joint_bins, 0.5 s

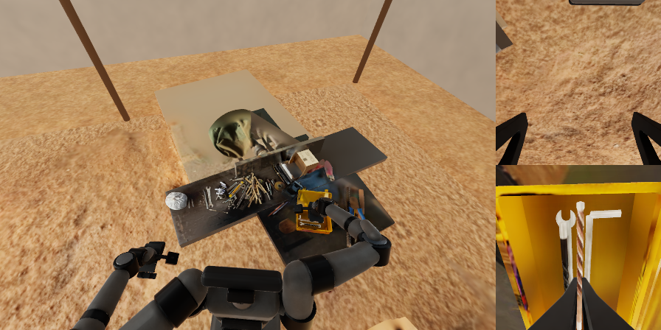R joints -68 60 -85 -90 8 23 -53, 409 -324 39, -2 0 -100, 100 -10 -2, 4. L joints -93 132 -110 -133 -20 -3 -64, 125 370 140, 1 0 -100, -100 0 -1, 89. Camera -117 -14 1102, 64 3 -77, 6 -100 1

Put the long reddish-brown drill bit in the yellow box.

134 124 129 133 126 127 132 0 128 128 128 128 128 128 128 253
